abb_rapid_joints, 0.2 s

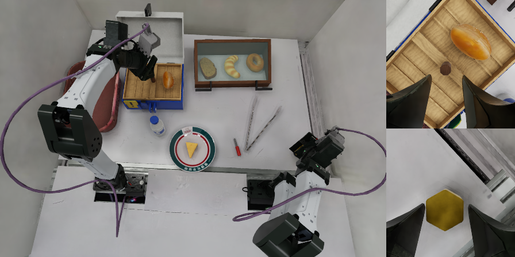R joints -39 39 12 -16 3 4, 160 -445 50, 52 -50 -70, -69 -72 0, 63. L joints -6 101 85 -39 27 31, 429 211 176, 48 -47 -74, -70 -71 0, 41. Camera -26 25 839, 31 0 -95, 5 -100 2
T_ROB_R: MoveAbsJ [-38.8,39.1,11.8,-16.5,3.0,3.9], vmax, fine, tool0;
T_ROB_R: g_MoveTo 63.1;
T_ROB_L: MoveAbsJ [-5.9,100.8,85.3,-38.7,26.6,30.9], vmax, fine, tool0;
T_ROB_L: g_MoveTo 41.0;

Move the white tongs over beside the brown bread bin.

T_ROB_R: MoveAbsJ [-36.4,34.6,20.4,-35.0,7.0,8.0], vmax, fine, tool0;
T_ROB_R: g_MoveTo 63.7;
T_ROB_L: g_MoveTo 41.7;
